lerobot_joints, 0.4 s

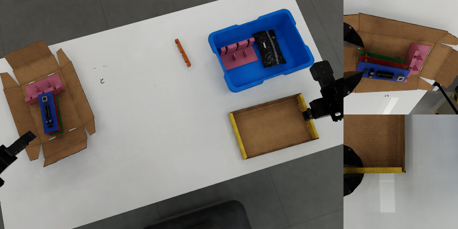R joints -23 -70 43 -85 -95 64 -19, 304 -473 34, 0 1 -100, -2 -100 -1, 9. L joints -41 75 -67 -78 115 30 -9, 476 414 111, 54 -43 -72, 16 -79 59, 39. Camera 209 37 1024, 23 -7 -97, -29 -96 0
{"right_j1.pos": -22.6, "right_j2.pos": -70.0, "right_j3.pos": 43.4, "right_j4.pos": -84.7, "right_j5.pos": -95.1, "right_j6.pos": 63.8, "right_j7.pos": -19.4, "right_grip.pos": 9, "left_j1.pos": -41.2, "left_j2.pos": 74.7, "left_j3.pos": -66.8, "left_j4.pos": -77.7, "left_j5.pos": 115.2, "left_j6.pos": 30.4, "left_j7.pos": -8.5, "left_grip.pos": 42}

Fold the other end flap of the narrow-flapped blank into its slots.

{"right_j1.pos": -23.3, "right_j2.pos": -69.4, "right_j3.pos": 42.2, "right_j4.pos": -77.3, "right_j5.pos": -81.5, "right_j6.pos": 65.3, "right_j7.pos": -5.0, "right_grip.pos": 0, "left_j1.pos": -44.9, "left_j2.pos": 61.9, "left_j3.pos": -66.0, "left_j4.pos": -43.7, "left_j5.pos": 99.2, "left_j6.pos": 33.1, "left_j7.pos": -36.0, "left_grip.pos": 42}
